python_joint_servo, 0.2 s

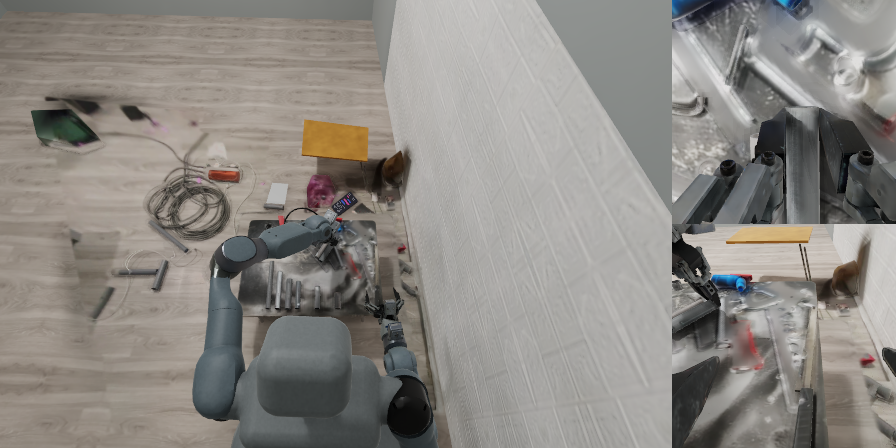R joints -102 70 30 127 15 -12 2, 409 -211 119, 94 14 -32, 15 -99 -1, 101. L joints -24 -81 91 -58 -127 38 -20, 648 -22 24, 30 -16 -94, -48 -88 0, 21. Camera -81 -47 1403, 51 1 -86, 3 -100 1
right.servo_j([-1.787, 1.226, 0.521, 2.216, 0.270, -0.218, 0.043])
right.gripper.move(0.101)
left.servo_j([-0.426, -1.410, 1.596, -1.018, -2.212, 0.667, -0.355])
left.gripper.move(0.021)

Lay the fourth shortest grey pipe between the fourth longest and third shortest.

left.servo_j([-0.478, -1.402, 1.606, -1.054, -2.258, 0.679, -0.367])
left.gripper.move(0.009)
